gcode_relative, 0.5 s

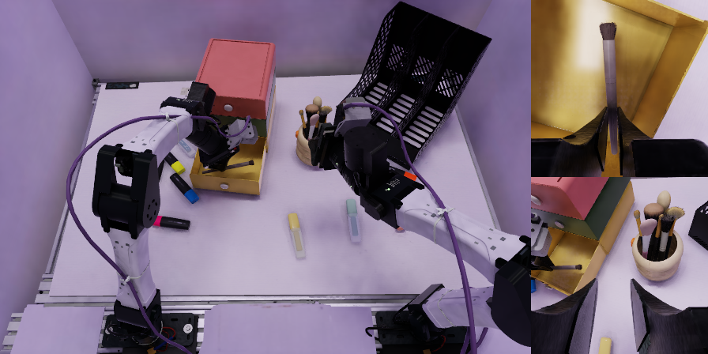R 354 -82 224, 91 34 -25, 27 -93 -25, 33. L 397 150 67, 8 -48 -87, -98 -19 2, 9. Camera -184 20 942, 53 2 -85, -1 -100 -3

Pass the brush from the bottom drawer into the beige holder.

T1 G91 G1 X-58.6 Y29.7 Z14.1 A21.5 B-19.4 C16.5 S39.1
T2 G91 G1 X-43.3 Y-54.5 Z119.9 A-22.0 B-4.1 C-1.8 S0.0
